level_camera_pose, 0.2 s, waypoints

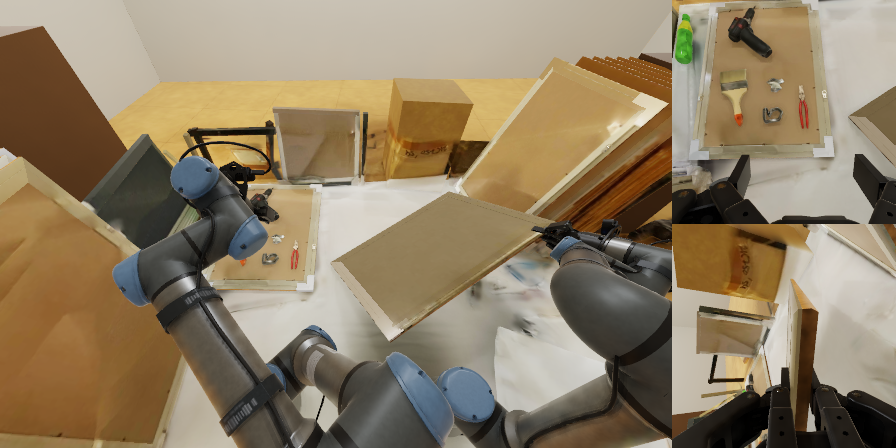R 669 656 568, -50 41 76, 37 90 -24, 17. L -247 531 511, 0 87 49, 100 2 -4, 87. Camera 972, -1 73 68, 100 1 0
R667664392450541576537590476017 L438633378500587549600502496087

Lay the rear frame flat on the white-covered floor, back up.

R668668390450539577534591476000
